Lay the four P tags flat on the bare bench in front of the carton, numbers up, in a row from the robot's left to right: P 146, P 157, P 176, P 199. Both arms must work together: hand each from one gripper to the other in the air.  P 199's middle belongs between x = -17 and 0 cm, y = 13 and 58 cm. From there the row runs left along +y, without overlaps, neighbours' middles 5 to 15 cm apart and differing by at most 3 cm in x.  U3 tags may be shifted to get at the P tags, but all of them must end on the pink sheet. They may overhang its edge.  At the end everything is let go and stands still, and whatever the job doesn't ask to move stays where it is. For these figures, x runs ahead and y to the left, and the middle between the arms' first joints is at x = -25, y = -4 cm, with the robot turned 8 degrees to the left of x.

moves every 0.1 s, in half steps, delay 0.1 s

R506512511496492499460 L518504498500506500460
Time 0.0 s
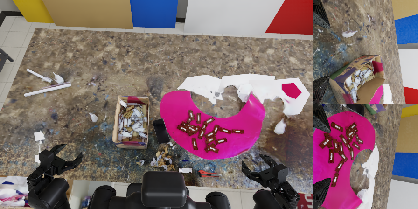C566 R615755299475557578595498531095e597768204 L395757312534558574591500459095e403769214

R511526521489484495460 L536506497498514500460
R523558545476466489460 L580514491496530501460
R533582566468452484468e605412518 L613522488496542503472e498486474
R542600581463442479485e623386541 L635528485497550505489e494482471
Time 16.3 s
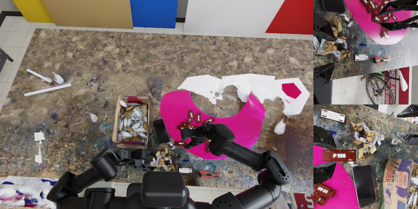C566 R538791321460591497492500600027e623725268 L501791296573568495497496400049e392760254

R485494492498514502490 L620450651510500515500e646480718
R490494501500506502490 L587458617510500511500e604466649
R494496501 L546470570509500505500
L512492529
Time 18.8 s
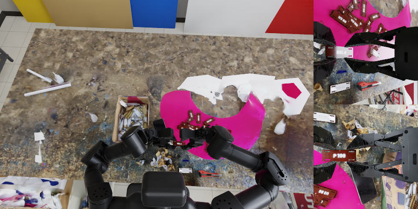C566 R536790320458591500502501600027e622727268 L528788320568573499498500400028e421763289

R500500500500500500514
R500500500500500500510
R500500500500500500507
L498504500
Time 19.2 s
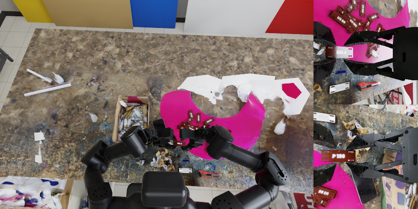C566 R536790320458591500502501600035e622727268 L529788321568573499498500400028e421763289

hold
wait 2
R518496499 L484502498
R536492501 L467502497
R577504528501480494500 L443502466500502500490
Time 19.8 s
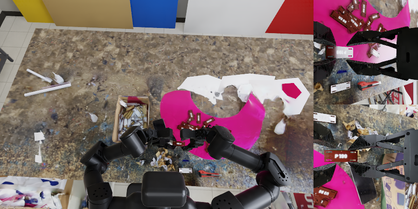C566 R537790319458591500501501600036e623726267 L527788320568573499498500400028e419763287

R607520556502462488500 L424504436500506498490
R621544582503450479500 L420506404499508494490
R614556595505440477500 L420510388499508494490
R605562600507436479500 L413516385499502494490
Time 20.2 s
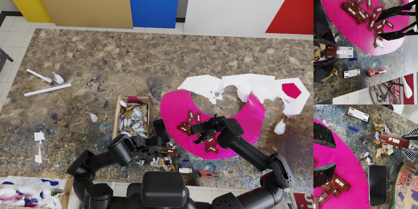C566 R557795331468594490468499595036e624724266 L513788306570571496494500400028e403762273

R603560603509434481500e442534575 L402520395499496492490
R599556599512436482500e431530582 L387532413497484492490
R592554598514438484500 L371542427497472492490
R569540573510456488500 L349552442496458488490e485370189
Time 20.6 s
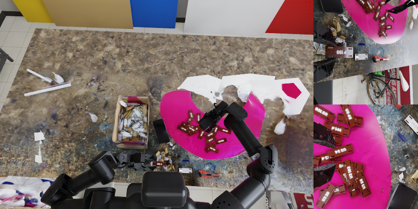C566 R576806350487598488429499570036e613729280 L497791291575566499498502400028e385755242

R546524552507472493500e434498562 L317564449498446488490e544364163
R520508527504488497500 L281586452497436490490e589360168
R503500510 L247608453495426495490e618364203
L246628449494430501490e616388276
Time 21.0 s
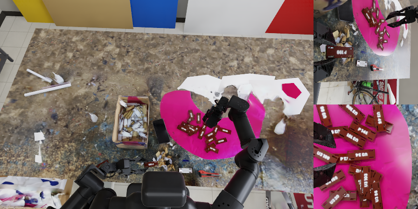C566 R584811358493599490417500556036e603730290 L482794290582554518520503402028e388746207

L283632448491442505490e595434368
L386594465490472503490
L467550495498494500490
L494522503
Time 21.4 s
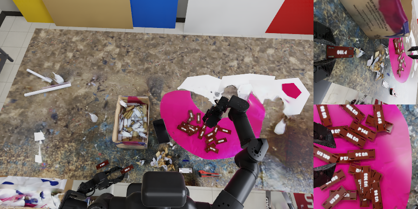C566 R584811358493599490417500556036e603730290 L450814284573556540549500413028e402736182

L500508502
hold
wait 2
R494514499 L501508504
R488528498 L500516502
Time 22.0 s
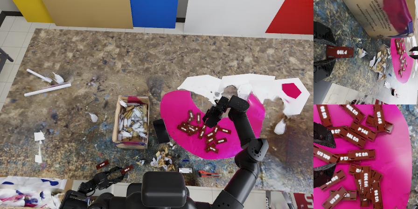C566 R584811358493599490417499556036e603730290 L449816284573556540549500413028e402737183

R483546494 L500518502
R483554492 L500518502
R491544491 L500512502502500500514
R497528494 L500504500502500500512
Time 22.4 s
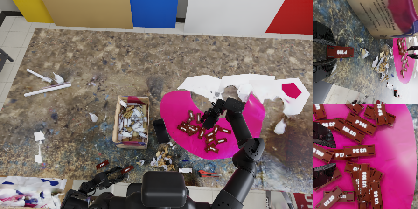C566 R582819358493599491417499556036e601732290 L449819284573555540548500413028e402739184

R492512487 L500500500500500500510
R485506478
R481504468
R481502464
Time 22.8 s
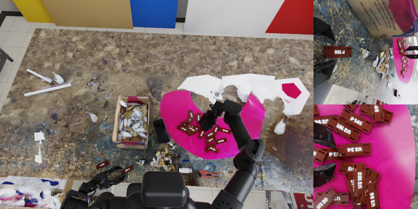C566 R579821356493599491417499556036e603734288 L449820284573555540548500412038e402739184

R481502464 L498478498
R481502464 L495458497
R481502466 L493448495
R481504468e515516476 L491450493
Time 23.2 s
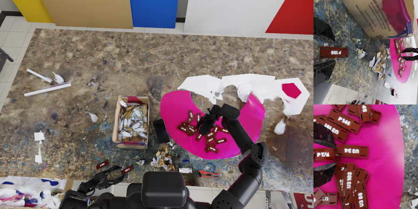C566 R576821350493599491417499556036e608735283 L449816284573555541548501412038e402737183

R491504479e506514485 L493470495
R497504490 L497492496
R514502514
R525498533
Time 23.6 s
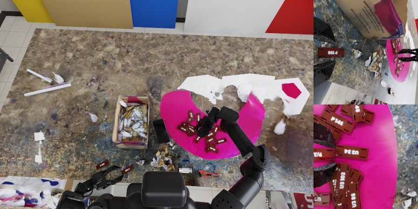C566 R574821347492599490417499556036e610736281 L448809284573555541548501412038e402733181

R535502546
R531504548
R516502530500502498478
R504500512500502498478
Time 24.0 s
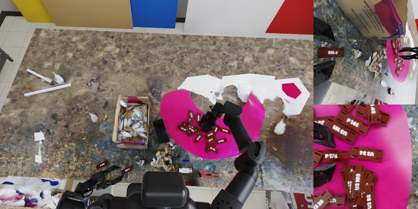C566 R579821354492599490417499556036e604735287 L448809284573555541548501412038e402733181

R498500500500500500483
R500502498500500500488
R500502498498500500488
R500502498498500500488
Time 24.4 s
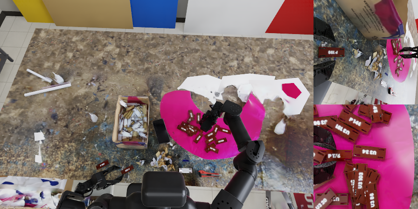C566 R580821356493599490418500557027e603735288 L448809284573555540548500412038e402733181

R495494497500504500490
R491484493500506500490
R471476484500516500490
R457474478500528500490
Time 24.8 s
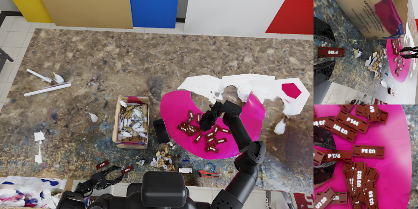C566 R578819355493599490420500561027e605735286 L448809284573555540548500412038e402733181

R462472477500520502490
R480470485500510502490
R493480495
R498492500
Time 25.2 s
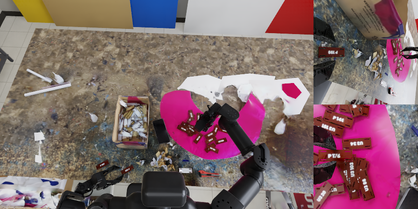C566 R572814351492599492429500570027e610735281 L448809284573555540548500412038e402733181

hold
hold
R495490495496502503490 L516494500498506500511
R491482491495506505490 L532488500498512502511
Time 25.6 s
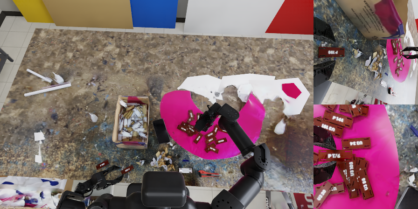C566 R572813351491599491429500570027e611735281 L448809283573556540548500412039e401733182

R475464481493516507490 L575470502499526506509
R461450469491524511490 L607458501497538508500
R441444454492532513490 L634444503499546510500
R431444441492540513490 L640442505501550510500
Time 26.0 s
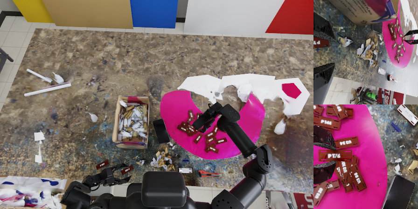C566 R565805346483598487440500580027e613734278 L464804283576561523531498405049e393735191

R420450430494542513490 L642438518503548510500e420572705
R420456430496544513490 L638440531506544511500e448580764
R417462427495544511490 L631442558508534511500
R417464427497544510490 L634446580506530515500e579610808
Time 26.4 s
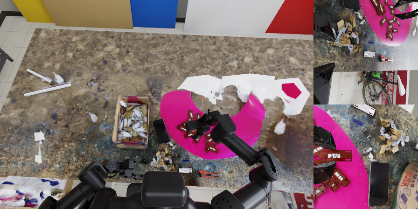C566 R550796334471595491471500596027e618734272 L489795285577564502505497400049e382748224

R422468434499538510490 L637446614506524517500e626598822
R433472443499532508490 L646442645509520521500e660568833
R450482463501520506490 L646440663509514521500e672530821
R464488477501510506490 L641440672509510523500e675490797
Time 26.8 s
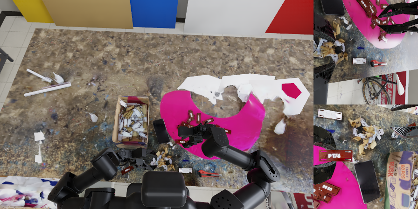C566 R537790322464593499498500600027e618736271 L503791298575566498501496400049e392761253

R482494488501506504490 L618446647511508521500e646464738
R491496495 L589452615510504517500e611452670
L545468564509502509500e556462585
L511488523
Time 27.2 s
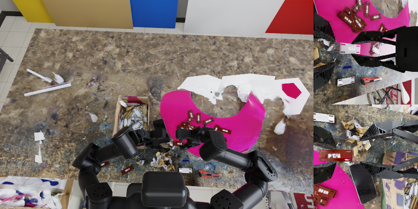C566 R533789320462593501502500600027e616739271 L520784318569572498499498400049e412761286

L499500506
L499500504
L499498504
L499498504
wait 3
L514512500
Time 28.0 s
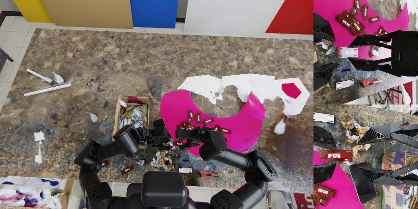C566 R533789320462593501502500600027e616739271 L521783321568573499498500400049e414759289

L528522500
L540526496
L540526496
L523516495498502500465
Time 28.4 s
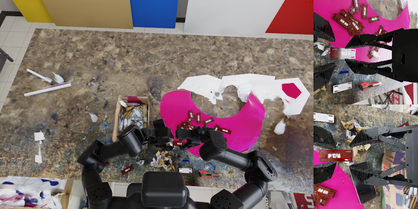C566 R533789320462593501502500600027e616739271 L526787321568573500499501400049e418760289

L509506495498502500465
L502500498500500500472
L502498500500500500487
L504498499500500500487
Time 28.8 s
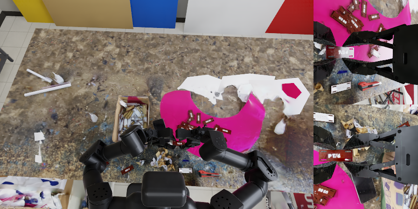C566 R533789320462593501502500600027e616739271 L528788321568573499498500400028e419761290

L504498499500500500487
hold
hold
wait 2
R500500500500500500514
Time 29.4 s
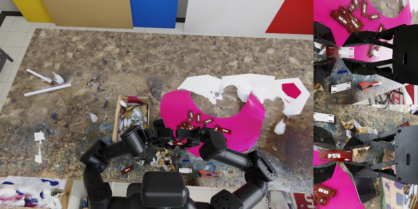C566 R533789320462593501502500600027e616739271 L528788320568574499499500400028e420761290

R500500500500500500510
R500500500500500500507
hold
hold
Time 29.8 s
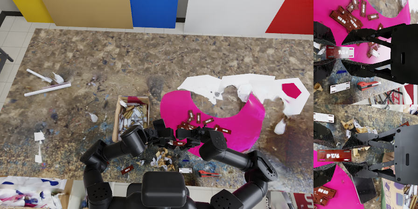C566 R533789320462593501502500600036e616738271 L528788320568573499498500400028e420761290

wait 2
R516496500 L482502499
R532492500 L465502497
R574504510500492500500 L440504462499504496490
R607518517500482500500 L423504426499506494490
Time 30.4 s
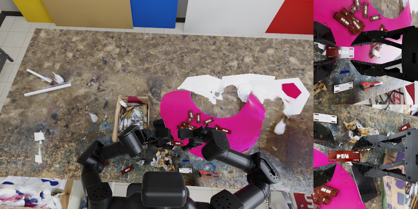C566 R537788320461592500499499600036e619737268 L524788320568573499498501400028e415761286

R637544529498478498500 L415510395497508496490
R640560533496472501500 L420510378497510494490
R640570535496472501500 L409516382497504492490
R638570535496470501500 L394524392497496494490
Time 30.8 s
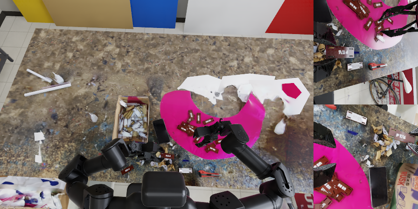C566 R560795325460592492477499597036e626732257 L508788300572569496492502400028e395759267

R626566533496470501500e479538523 L375534416495486495490
R614560537496474503500e468544543 L361538431495478495490
R575544528497484505500 L334544451495468495490e491394208
R549528521498492502500 L298554456495460495490e540402181
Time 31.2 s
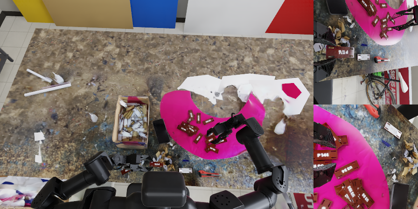C566 R584808331463591481456500590036e623736260 L493790291576565501499502400028e380747236

R518510512 L257570463495450497490e577400182
R507502505 L220586464494442503490e599400213
L208600462491440507490e606412273
Re505484503 L236594462489444508490e591446356
